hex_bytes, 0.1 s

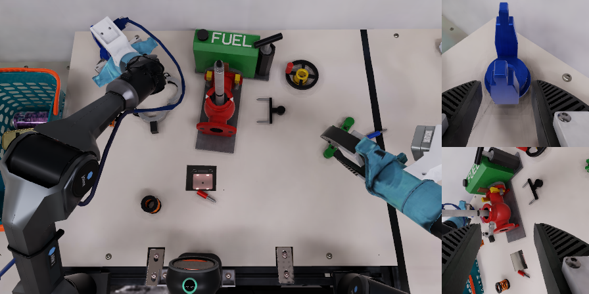R 195 511 154, -45 59 68, 57 77 -29, 53. L -267 669 435, -52 62 59, 75 0 66, 51. Camera 709, -1 96 28, 100 1 0

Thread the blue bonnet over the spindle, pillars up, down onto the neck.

8008008008008008006F87FA8048048047F88197BE
